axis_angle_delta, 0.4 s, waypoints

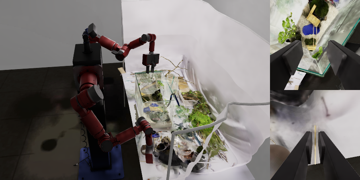R 368 -530 18, 10 -3 -100, -26 -97 0, 11. L 476 121 326, -10 -29 -95, -82 -51 24, 44. Camera 119 -1553 1308, 11 82 -56, 99 -14 0

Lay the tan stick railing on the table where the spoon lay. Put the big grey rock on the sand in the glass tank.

right position: 0.0 0.2 7.0; rotation: 0.82 -0.56 -0.14 0.1; gripper: 1.6
left position: 0.1 0.2 -0.1; rotation: 0.84 -0.52 0.12 0.3; gripper: 4.4
